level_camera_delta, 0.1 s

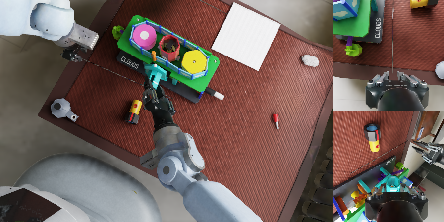R -41 997 235, -23 50 84, -66 -71 24, 37. L -255 1070 333, 0 100 0, -41 0 -91, 25. Camera 1118, 0 99 15, 100 0 0

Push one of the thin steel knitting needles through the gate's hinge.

R505497506501501500463 L500500500500500500499
